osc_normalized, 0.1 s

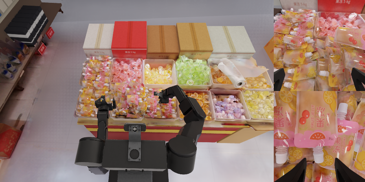R 506 -179 170, 4 41 -91, 100 -5 2, 42. L 437 235 321, 93 2 -37, 3 -100 1, 99. Camera -115 -26 1404, 50 3 -87, 2 -100 -2

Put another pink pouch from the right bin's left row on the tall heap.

[0.000, 0.003, -0.008, 0.000, 0.000, 0.000, 0.15, 0.000, 0.000, 0.000, 0.000, 0.000, 0.000, -0.98]
